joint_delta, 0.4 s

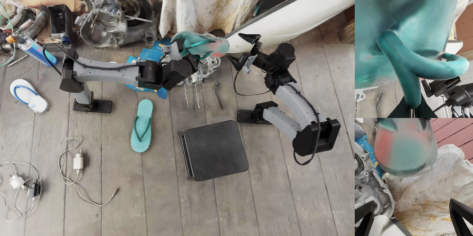R joints 17 48 24 17 -42 -66, 245 -245 243, 52 85 -10, 46 -18 87, 97. L joints -85 109 96 -16 -45 -83, 163 -81 276, 75 -56 -35, -4 -56 82, 4. Camera -204 -29 890, 19 1 -98, 7 -100 0

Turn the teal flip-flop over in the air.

R501502492494501491501 L522516502498458508496
